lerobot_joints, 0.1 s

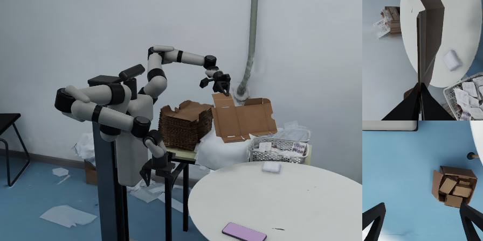R joints -75 106 -74 -133 4 16 -74, 318 -328 125, -4 3 -100, 100 1 -4, 89. L joints -54 120 -42 -115 2 -60 -13, 398 293 319, 55 -65 -53, -34 40 -85, 2. Torso joints 520. Base. Camera 876 -1523 865, -35 87 -34, 93 37 0
{"right_j1.pos": -75.5, "right_j2.pos": 105.9, "right_j3.pos": -73.7, "right_j4.pos": -133.3, "right_j5.pos": 4.4, "right_j6.pos": 15.8, "right_j7.pos": -74.2, "right_grip.pos": 99, "left_j1.pos": -53.6, "left_j2.pos": 119.5, "left_j3.pos": -42.0, "left_j4.pos": -115.4, "left_j5.pos": 1.7, "left_j6.pos": -59.9, "left_j7.pos": -13.1, "left_grip.pos": 2, "t1.pos": 520.0, "forward.pos": 0.0, "left.pos": 0.0, "turn_left.pos": 0.0}

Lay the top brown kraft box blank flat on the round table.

{"right_j1.pos": -75.5, "right_j2.pos": 105.9, "right_j3.pos": -73.7, "right_j4.pos": -133.3, "right_j5.pos": 4.4, "right_j6.pos": 15.8, "right_j7.pos": -74.1, "right_grip.pos": 99, "left_j1.pos": -53.6, "left_j2.pos": 119.6, "left_j3.pos": -42.1, "left_j4.pos": -115.4, "left_j5.pos": 1.7, "left_j6.pos": -59.9, "left_j7.pos": -13.0, "left_grip.pos": 0, "t1.pos": 520.0, "forward.pos": 9.7, "left.pos": 3.7, "turn_left.pos": -0.6}
